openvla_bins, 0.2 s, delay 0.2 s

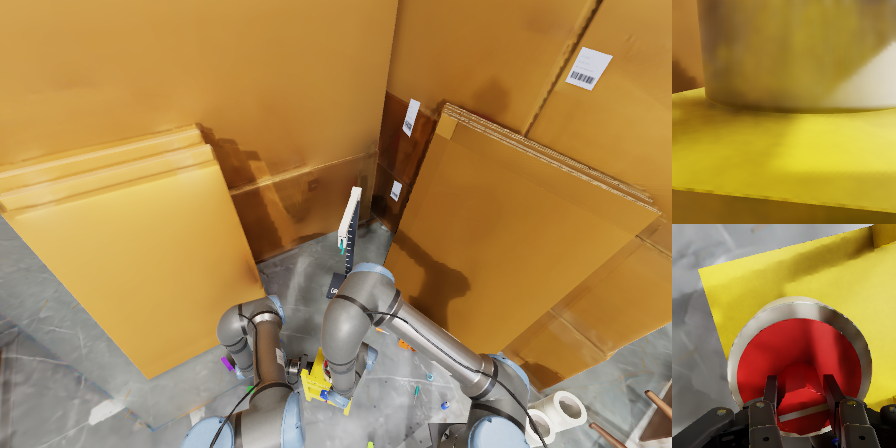R -4 610 1237, -2 70 72, -49 62 -61, 33. L -7 718 1348, 99 11 -8, -13 71 -69, 27. Camera 1576, 2 -70 -72

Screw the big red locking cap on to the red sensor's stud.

129 128 128 128 142 142 1 128 128 128 128 128 128 0
